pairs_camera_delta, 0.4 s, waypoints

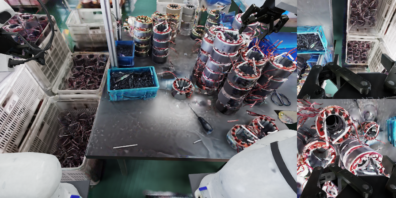R 414 -257 648, -21 55 81, -97 -24 -9, 88. L -395 -117 526, -3 24 97, -100 5 -4, 88. Camera 719, 3 -65 -76

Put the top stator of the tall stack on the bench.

R: position x=+16 y=-69 z=+23 rotation rx=-7.2 ry=+10.7 rz=-3.6
